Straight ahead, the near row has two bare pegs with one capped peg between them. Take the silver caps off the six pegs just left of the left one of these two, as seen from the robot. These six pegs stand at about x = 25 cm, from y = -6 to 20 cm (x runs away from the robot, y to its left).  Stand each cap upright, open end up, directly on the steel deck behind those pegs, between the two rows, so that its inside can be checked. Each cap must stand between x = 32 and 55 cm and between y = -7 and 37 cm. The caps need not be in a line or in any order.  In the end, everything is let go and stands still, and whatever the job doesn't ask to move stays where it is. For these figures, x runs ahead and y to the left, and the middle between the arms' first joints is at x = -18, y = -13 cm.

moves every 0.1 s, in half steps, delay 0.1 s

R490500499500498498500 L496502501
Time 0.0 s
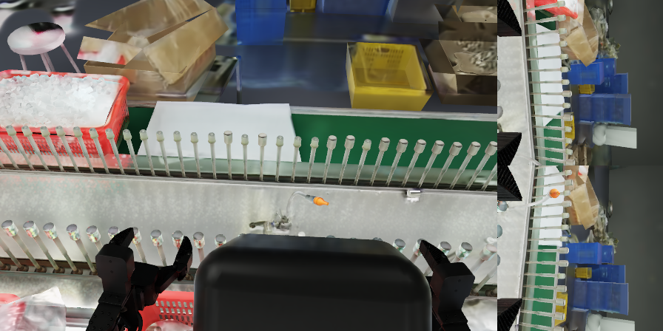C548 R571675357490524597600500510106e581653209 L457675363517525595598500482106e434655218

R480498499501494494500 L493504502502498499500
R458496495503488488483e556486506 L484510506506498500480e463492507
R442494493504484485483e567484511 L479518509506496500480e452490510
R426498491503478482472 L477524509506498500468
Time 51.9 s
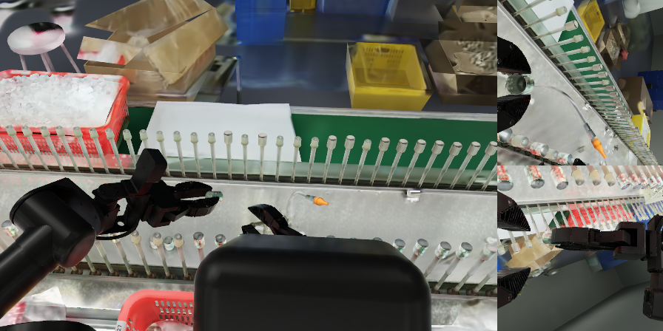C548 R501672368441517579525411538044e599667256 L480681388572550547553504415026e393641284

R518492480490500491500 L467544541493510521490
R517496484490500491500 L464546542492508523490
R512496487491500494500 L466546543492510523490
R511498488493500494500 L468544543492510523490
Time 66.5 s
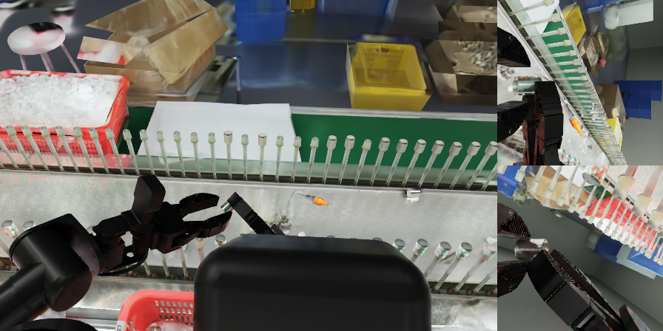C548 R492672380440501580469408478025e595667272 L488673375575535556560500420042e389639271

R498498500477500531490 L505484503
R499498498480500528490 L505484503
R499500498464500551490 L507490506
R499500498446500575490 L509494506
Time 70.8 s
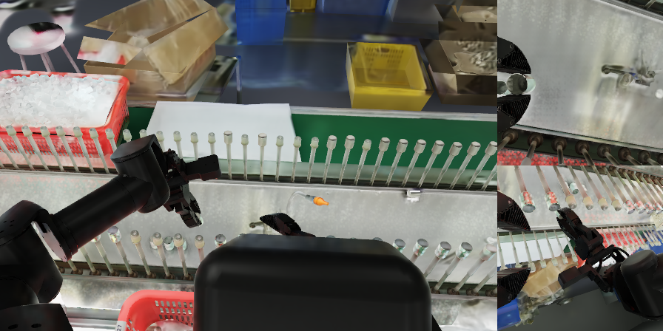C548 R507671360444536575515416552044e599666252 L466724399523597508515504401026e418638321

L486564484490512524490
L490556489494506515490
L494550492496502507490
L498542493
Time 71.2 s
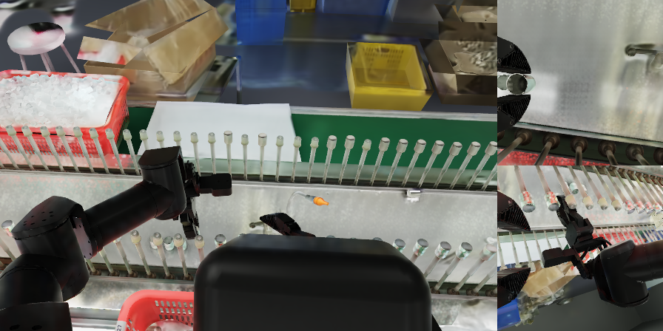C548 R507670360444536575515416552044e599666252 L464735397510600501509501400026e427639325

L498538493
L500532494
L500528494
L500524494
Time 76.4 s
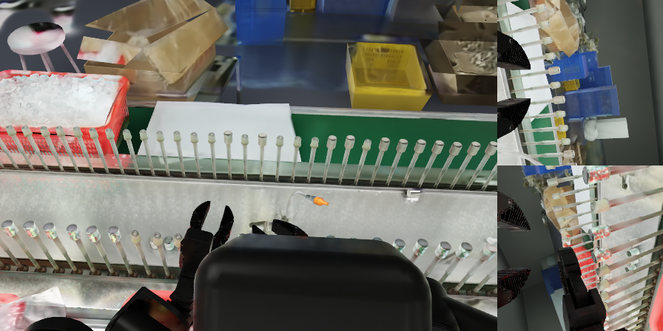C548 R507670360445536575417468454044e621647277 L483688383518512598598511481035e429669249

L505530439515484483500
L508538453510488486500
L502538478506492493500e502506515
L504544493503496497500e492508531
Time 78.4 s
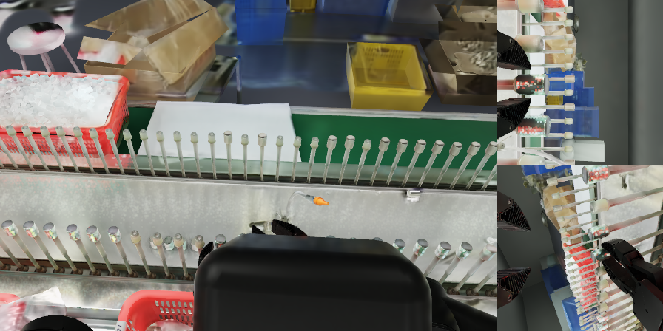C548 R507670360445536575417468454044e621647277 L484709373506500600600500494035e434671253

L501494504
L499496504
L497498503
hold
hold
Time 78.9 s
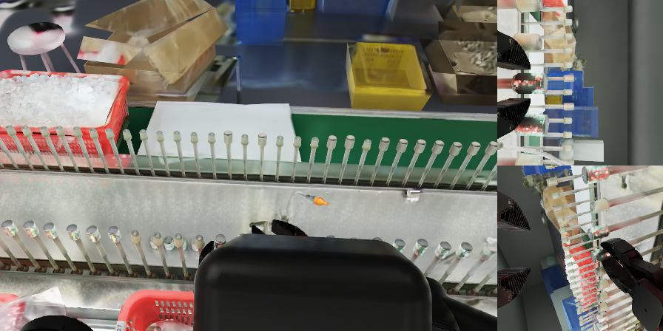C548 R507670360445536575417468454044e621647277 L485708373506500600600500494035e433671253

hold
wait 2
L500500498500500500480
L501500496500500500480
L501500496500500500485
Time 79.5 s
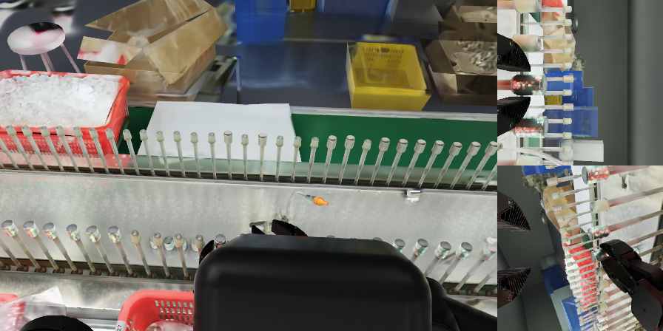C548 R507670360445536575417468454044e621647277 L484708374506500600600500494028e433671254

L500500498500500500491
L500488498500500500491
L500474498500500500491e478492498
R498500501 L500448498e467488492
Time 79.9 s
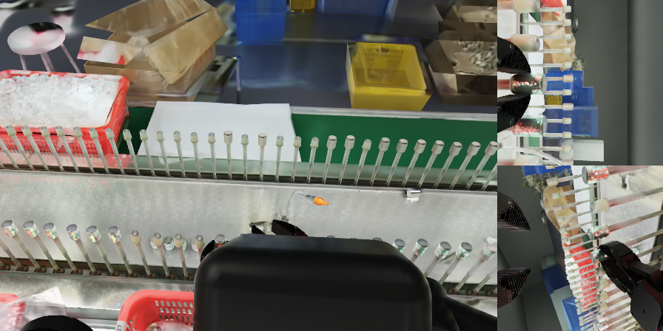C548 R507670360445536575417468454044e621647277 L484707373506500600600500494026e432671253

L500430498
L500428498
R492502514509500506500 L500438500498508501490
R483504527516500510500 L503438503495516503490
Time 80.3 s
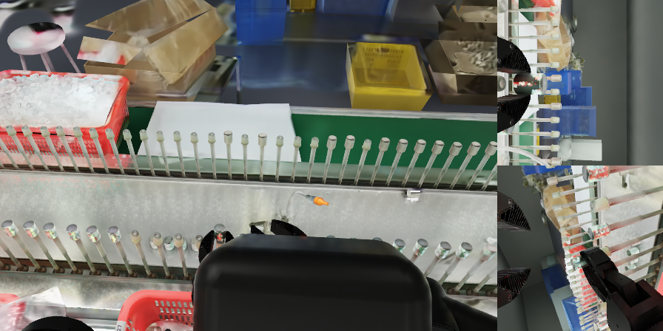C548 R506669362444532576418468453044e619649277 L485694373509501600600500491026e423667252

R473516532519500515500 L505456505493524504490
R467514539524500521500 L509476504488532505490
R470520536522500520500 L505490505488534507490
R473520532518500517500 L504488507490536508490e441462522
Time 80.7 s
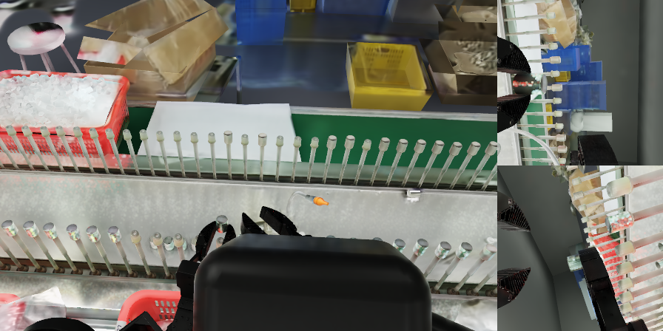C548 R501670368441514579422467447044e614655276 L487689374526509596596502473026e412662254

R478516527513500512500 L506490508490536508490
R481512524510502509500 L504488509490534508490
R484506521505502505500 L506488508490534508490
R485506517 L506488510490534508490
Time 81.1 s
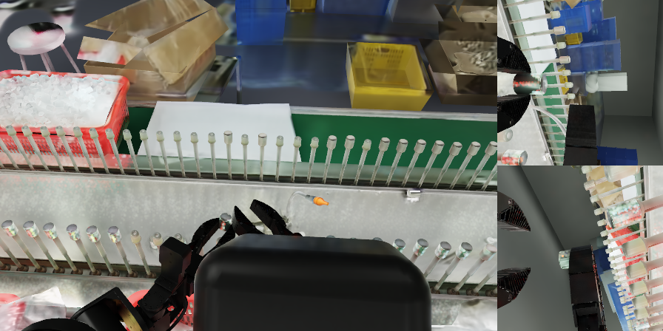C548 R497672374441501580424466444044e606661276 L488689374550519585586503449026e401654260

R488500515 L506488510489534510490
R490498514 L504488509489534510490
R491498512 L506482510490532506490
R490498514 L505482514490530506490
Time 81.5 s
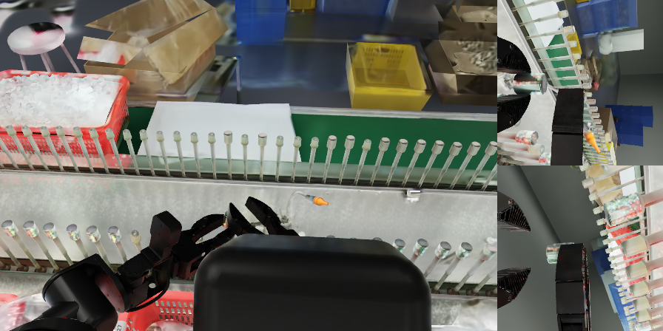C548 R494672377441501581424465445044e603662277 L491688374570531564568500426026e394646269

R493498513 L504478516495518505490
R496498509 L502476515500508502490
R499498506 L507480504
R497498505 L505482503500502502490
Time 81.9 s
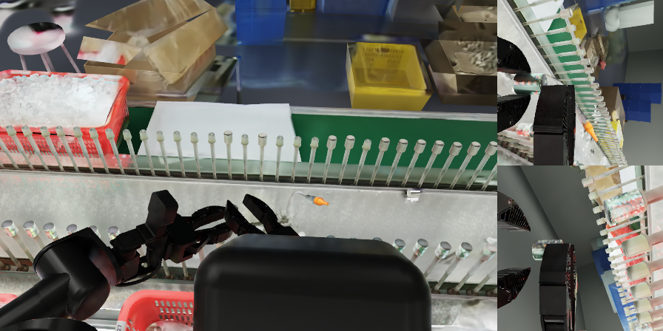C548 R493672378441501580424465445044e602663278 L491685376575534557561499421026e392643274

R497498505 L507482504500504502490
R499498506 L503484505
R499498506 L503486505
R499498506 L505486503
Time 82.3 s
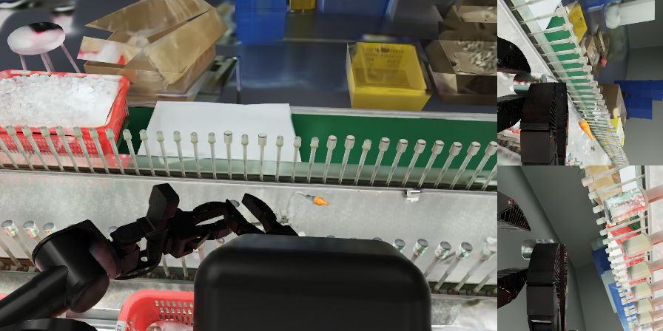C548 R493672379441501580424465445044e601663279 L492682377575535556560500420026e392643276

R497496503 L506486501
R499498504 L502490500
R500498502 L500496500
hold
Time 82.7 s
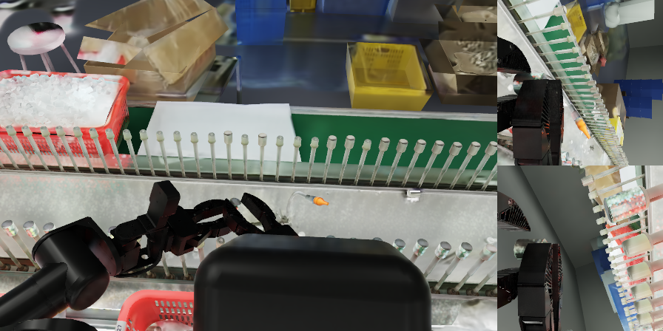C548 R492672379441501580424465444044e601663279 L493681377576535556559500419026e392642276

R500496502
hold
hold
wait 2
R500500500502500500473 L501500502
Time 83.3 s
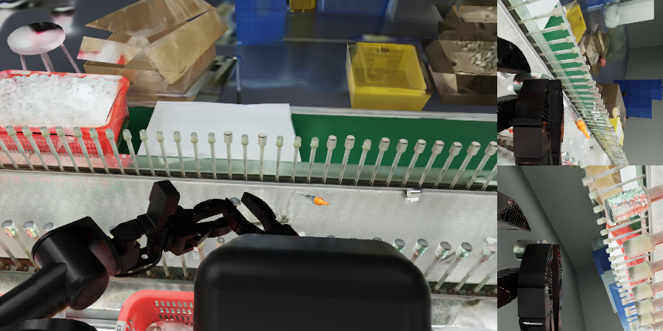C548 R492672379441501580424465445044e601663279 L493680377576534556559500419026e392642276

R500500500502500500473 L501502502
R502502500500500500479
R500502500500500500491
R500502500500500500492 L502500500500500500517
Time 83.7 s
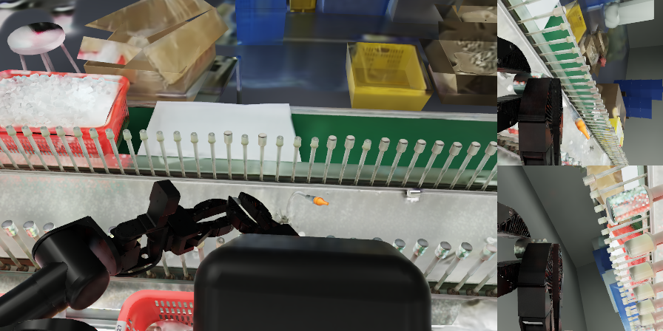C548 R492672380441500580424466444025e601663279 L493680377576535556559500420026e392643276

R500502500500500500492 L502500500500500500517
R500502500497500503490 L493496496500500500514
R500500498494500507490 L486494490500500500506
R500500498475500535490 L475488483
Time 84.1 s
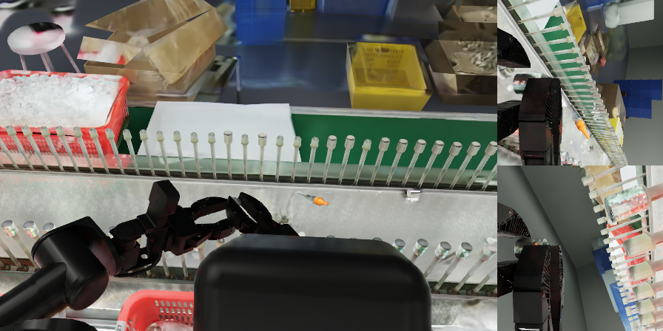C548 R492672380441500580425464445025e600663279 L492680377576534556559500420041e391642276

R500498500456500559490 L471484478
R502500500446500573490 L479476486
R502498500446502573490 L491470494
R502498500465502547490 L499474498
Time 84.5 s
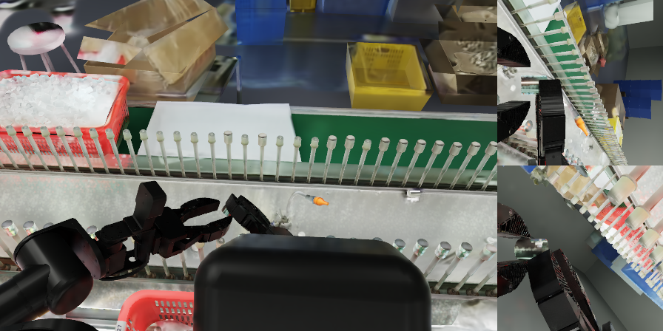C548 R492672380440501580450421463025e597666274 L488676374576534556559499420042e387636274

R502496500474502537490 L502480500
R504498501474502537490 L505482503
R500498500476500535490 L505480505
R500500500477500531490 L503480503
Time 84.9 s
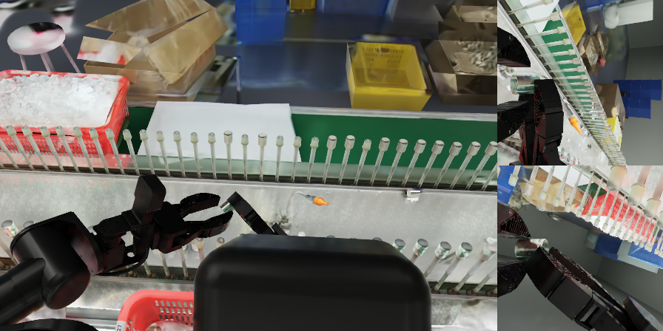C548 R492672380440500580476405482025e594668270 L488673374576535556559499420042e386634275

R502500500478500527490 L503484503
R500498498465500549490 L507488506
R500496500446500573490 L509492506
R500496500452502564490 L509496504
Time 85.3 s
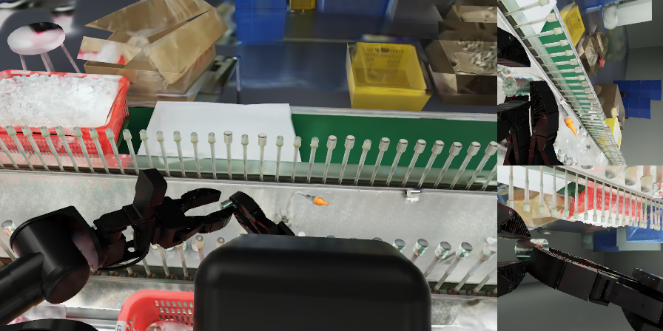C548 R492673379440501580507400507025e591670267 L489670375575535556559500420042e386634276

R504496501468502545490 L508498502
R502498499484500523490
R504498501497502505490
hold
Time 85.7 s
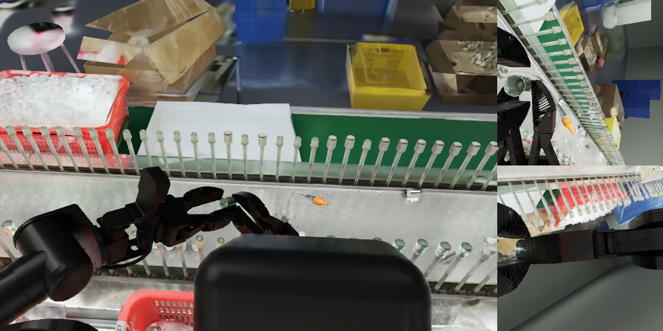C548 R492672380440501580533409525025e587671263 L490670376576534556559500420042e387635276

hold
hold
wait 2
L499500498500500500489
L500498494500500500489
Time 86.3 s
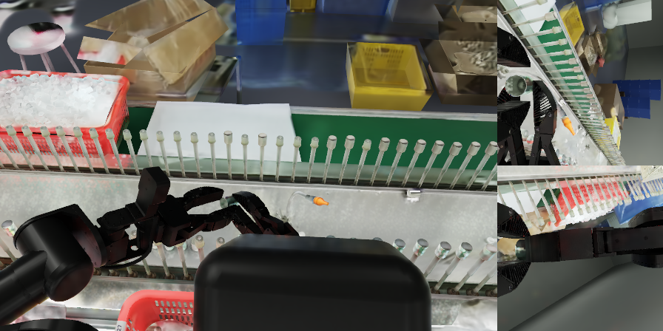C548 R492672380441501580533409525025e587672263 L490670376576534556559500420040e387635276

L499498496500500500476
L498498500500500500482
R500500500500500500520 L498498500500500500488
R500500500500500500520 L498498500500500500490
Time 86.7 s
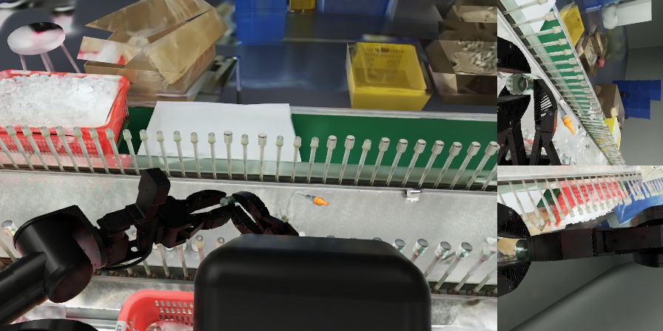C548 R492672380441500580534409525027e587671262 L490670375575535556560500420026e387634276

R506500491500498500516 L494500507500500500491
R513500483500498500507e521494491 L488502515500500500491
R524502469497500497500 L479514532499502506490
R531500459493500494500 L478524544497504512490
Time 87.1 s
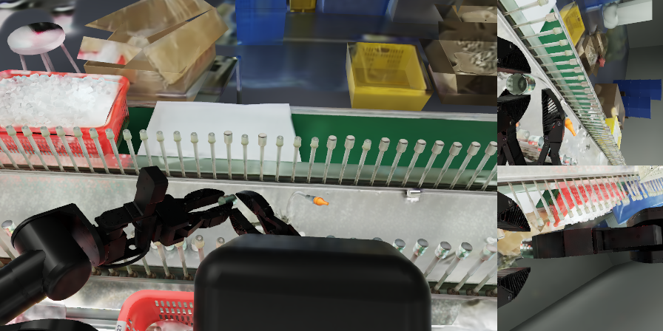C548 R494672377440501580534409526043e589671261 L489671377576535555559500419026e387635277

R532498457488500491500 L479538550493506519490
R535496461483500487500 L483546549492510523490
R527492466483500487500 L487548550492510523490
R526492472485500488500 L487548550492510523490
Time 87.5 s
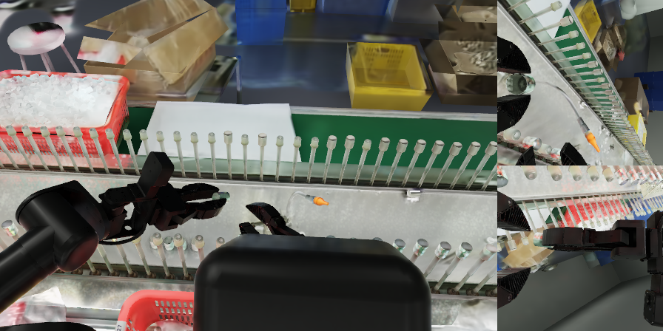C548 R500672369440514579527411536044e595668254 L485679386573549548554504416026e391638286

R521494476488500489500 L487550550492510525490
R519494482490502489500 L487552550492510525490
R514496485491500494500 L489550549492512525490
R508494484491498494500 L488552548490512524490
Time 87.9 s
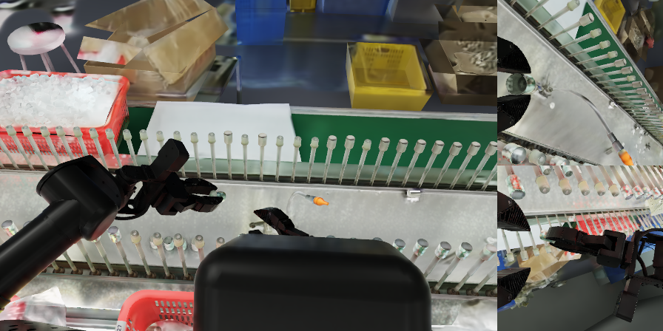C548 R504671364442526577520413544044e598667252 L482692396565566538544507411026e399640300

R512498487491500494500 L489552545489510526490
R509494488495500495500 L488556540491510527490
R509500488495500495500 L490558522491514529490
R509500488493500494500 L488562507488514530490
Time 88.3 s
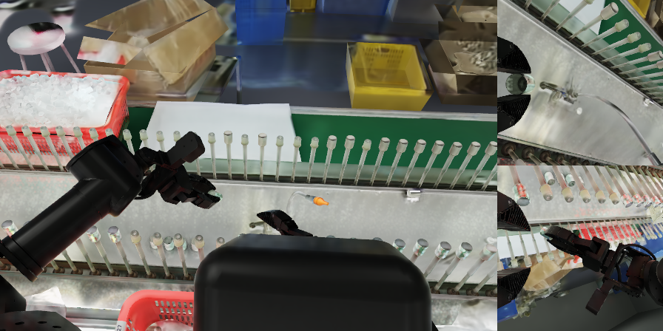C548 R506670362443532576517414548044e599667252 L479702403556578529536508407026e407639310

R506500491495500495500 L489562493488514532490
R504498493497500497500 L489564485487514534490
R503500497 L490566481487516536490
L490566483487516536490
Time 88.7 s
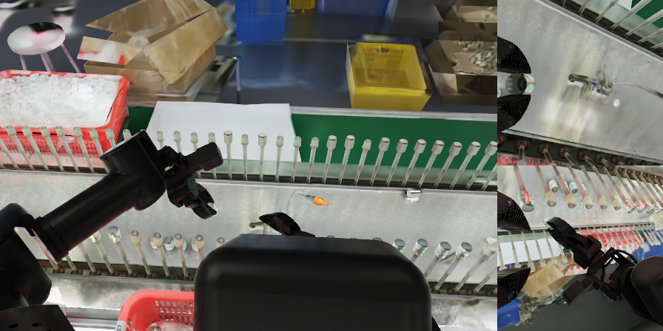C548 R507670360444536575515416552044e599667251 L477715401538591516524507403026e415637319

L488566484487516534490
L488566482487516534490
L489562485489512528490
L493560488492510523490
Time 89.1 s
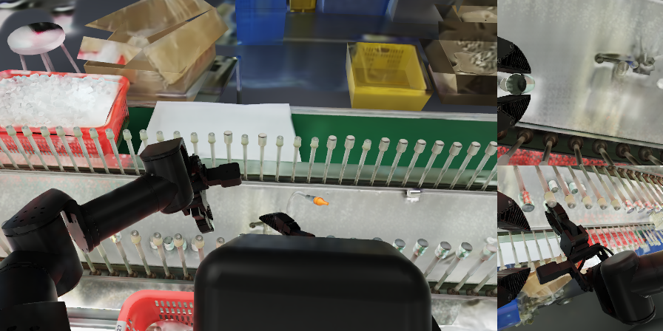C548 R507670360444536575515416552044e599667251 L475728397517598504512502401026e426637326

L489554493495506513490
L496548493497502505490
L493540496
L498536493
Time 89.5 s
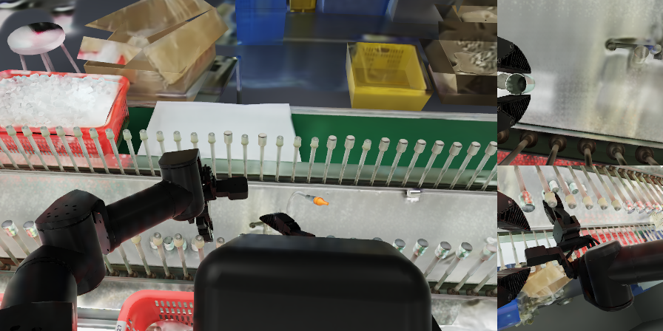C548 R507670360444536575515416552044e599667251 L474739396510600501509500400026e434639327

L499530496
L499526496
L499522498
L498518500
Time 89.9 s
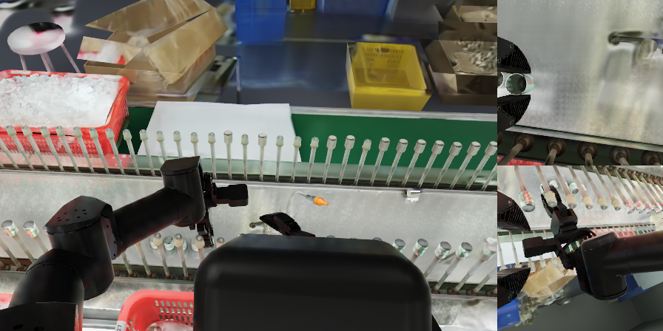C548 R507670360444536575515416552044e599667251 L474743395510600501509500400026e437641327

L500516500
L500516498
L499516498
L498516500
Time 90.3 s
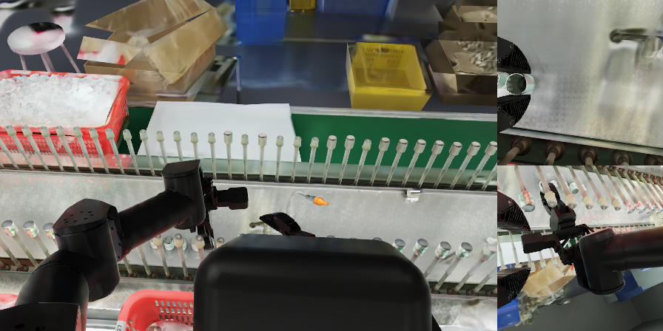C548 R507670360444536575515416552044e599667251 L474746395510600501509500400026e439642327

L500512500
L500510498
L500506500
hold
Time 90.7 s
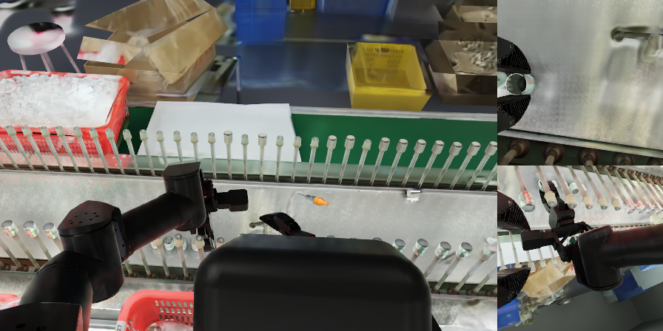C548 R507670360444536575515416552044e599667251 L474748395510600501509500400026e440643326

hold
hold
hold
L499502498500500502514
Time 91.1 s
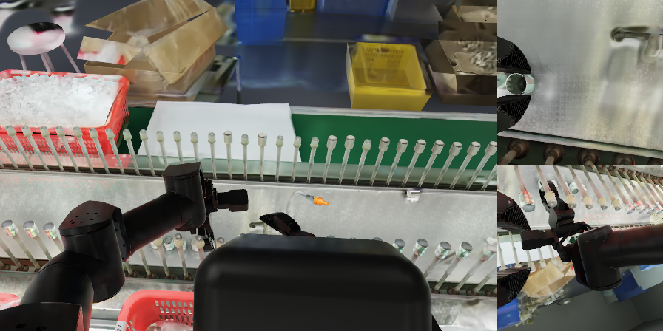C548 R507670360444536575515416552044e599666251 L474748396510600501509500400026e440643327

L499502498500500502511
R500500500503498495500 L498492500500500500508
R500500500506496491500 L500482500
R499500498513490483500 L500456502502498499500
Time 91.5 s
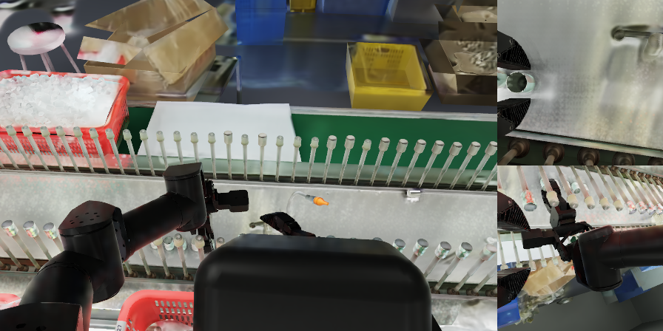C548 R507670360444536575513415550044e600666252 L474747395509600501508500400035e439642326

R499500498519488476500 L503432505505496497500
R498502500520486472500 L509424513511490488500
R496502499520484472500 L516430517517486482500
R498500500522484471500 L514440518520480478500
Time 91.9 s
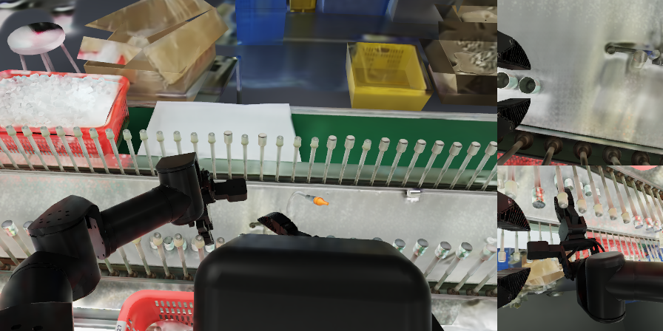C548 R507670360444536575493408539044e605664256 L474735397513599507514505401035e430640325

R498502500522486471500 L519448515522478477500
R498502500522486471500 L519450515522478477500
R499502498522484471500 L517450513521478476500
R499502498522484471500 L514450516522478477500
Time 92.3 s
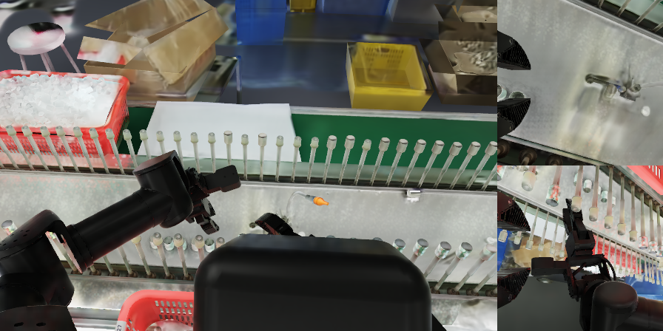C548 R507670360444536575470407522044e610660260 L478725401526593526531517406035e420643318

R498502500520486470500 L514450516523476475500
R498502500520486470500 L515452514521476474500
R498500500522484471500 L513452514521478476500
R500502500522484471500 L514452508522478477500
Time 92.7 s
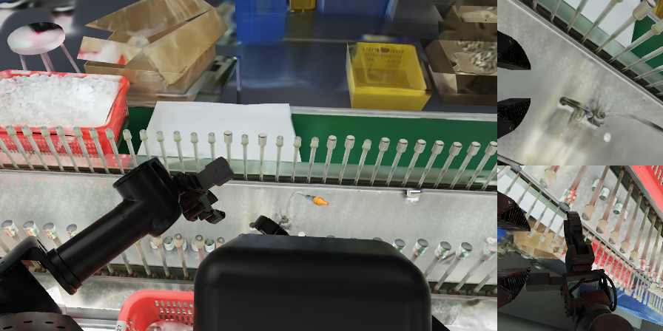C548 R507670360444536575449414504044e614657265 L481715405535582546549525417035e416649309

R500502500522486471500 L516452502522476477500
R500502500522486471500 L524454486521478474500
R498502500520484470500 L531454477521478474500
R500502500522486471500 L530456471522478477500e525554418
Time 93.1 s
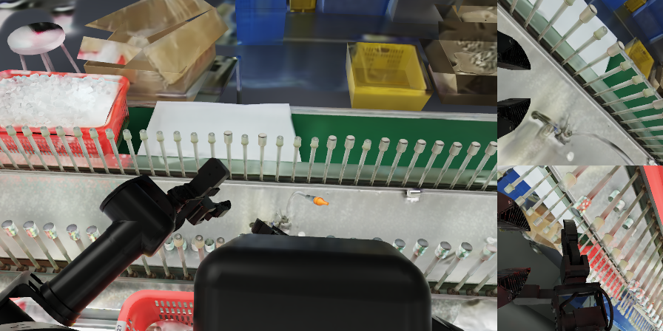C548 R507670360444536575433427485044e617653269 L484705405537567565567529431035e416657297

R500500500522486471500 L533456467523478475500e532552415
R497502497520484470500 L529458466521478474500
R498498500522484471500 L527458468521478476500
R498498500522486473500 L527458466522478477500
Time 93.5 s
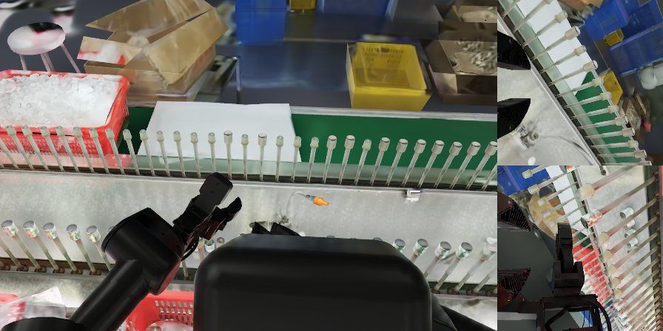C548 R507670360444536575421450465044e620650274 L491695399534546582583527451035e422667279

R499500498520486472500 L528462464521478476500
R499498498516490479500 L524478455521478476500
R498498500510494486500 L520486447522478477500
R497502497503496495500 L517512432519480476500
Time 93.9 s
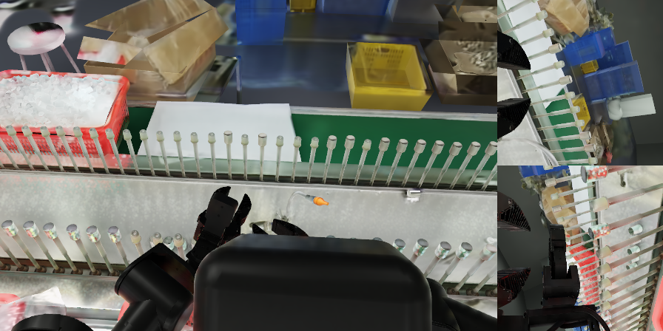C548 R507670360445536575417467455044e621648276 L495687392525525594594519470035e429671263

L513524427519480476500
L509530424518478478500
L511530424518480480500
L512534439515484483500e518500478
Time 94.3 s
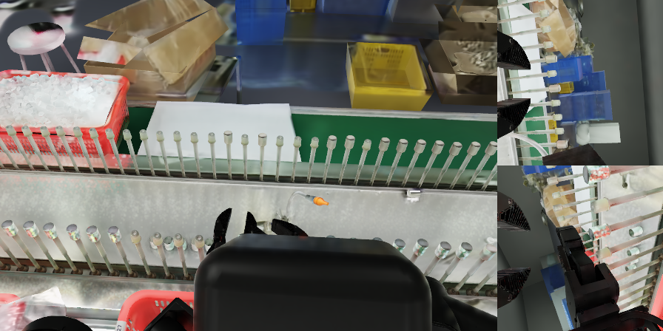C548 R507670360444536575417468454044e621647277 L496689380514508599599508486035e435671250

L508540453510488486500e512502501
L508540477506494493500
L506542493
L503534505
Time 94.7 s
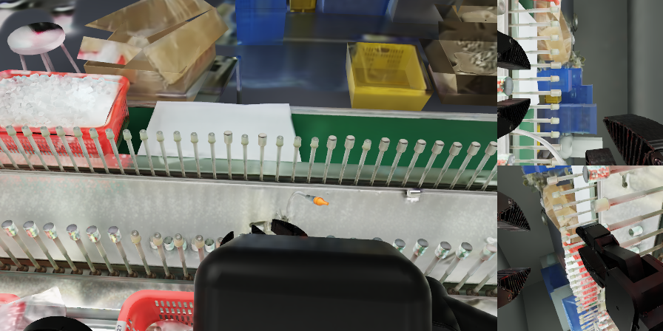C548 R507670360444536575417468454044e621647277 L497698372506500600600500494035e438672249

L502530507e493506535
L502524507e488504538
L504520507
L503518505
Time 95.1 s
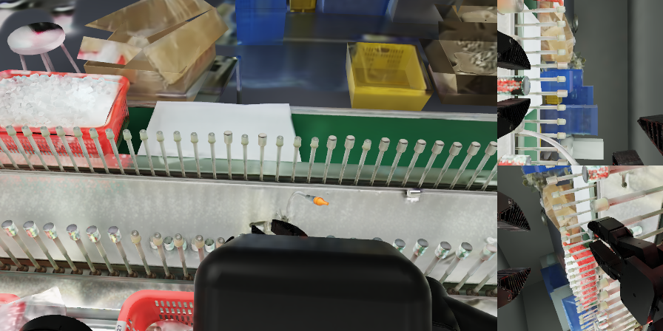C548 R507670360444536575417468454044e621647277 L497703373506500600600500494035e438673253

L501516504
L501514504e494502523
L501514504e491502527
L503512505
